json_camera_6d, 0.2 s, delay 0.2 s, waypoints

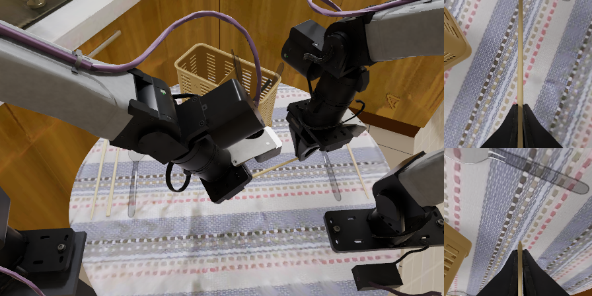R 148 11 589, -15 65 74, 43 72 -55, 4. L 28 54 549, 43 34 83, 43 73 -53, 4. Camera 553, 0 -59 -80
{"right": {"position": [0.148, 0.011, 0.589], "rotation": [0.889, -0.244, 0.388, 0.434, 0.717, -0.545], "gripper": 0.004}, "left": {"position": [0.028, 0.054, 0.549], "rotation": [0.789, -0.591, -0.167, 0.435, 0.729, -0.528], "gripper": 0.004}}

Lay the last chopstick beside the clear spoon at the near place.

{"right": {"position": [0.149, 0.011, 0.590], "rotation": [0.890, -0.242, 0.387, 0.433, 0.719, -0.544], "gripper": 0.000}, "left": {"position": [0.028, 0.055, 0.550], "rotation": [0.789, -0.591, -0.169, 0.433, 0.730, -0.528], "gripper": 0.018}}
